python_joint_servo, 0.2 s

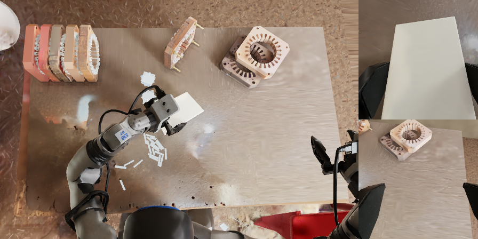R joints 38 -94 -95 12 45 74 64, 232 -366 244, 79 13 -60, 16 -99 -1, 82. L joints -69 35 -33 -6 -56 70 -7, 333 -33 55, 37 -68 -63, -87 -49 1, 76. Camera 146 -3 860, 20 -5 -98, -1 -100 5
right.servo_j([0.664, -1.647, -1.651, 0.215, 0.785, 1.292, 1.124])
right.gripper.move(0.082)
left.servo_j([-1.210, 0.607, -0.574, -0.103, -0.983, 1.224, -0.119])
left.gripper.move(0.076)

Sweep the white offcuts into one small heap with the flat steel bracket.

left.servo_j([-1.105, 0.738, -0.474, -0.230, -1.050, 1.257, -0.108])
left.gripper.move(0.061)
